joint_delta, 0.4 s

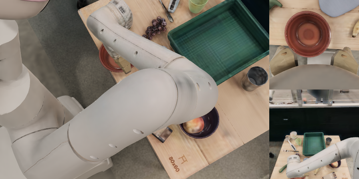R joints -9 42 86 117 -49 67 -79, 326 108 106, 5 6 -100, 1 -100 -6, 141. Camera 147 -332 1156, 15 27 -95, 86 -51 -1

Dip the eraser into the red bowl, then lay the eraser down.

R274537512497485530647500
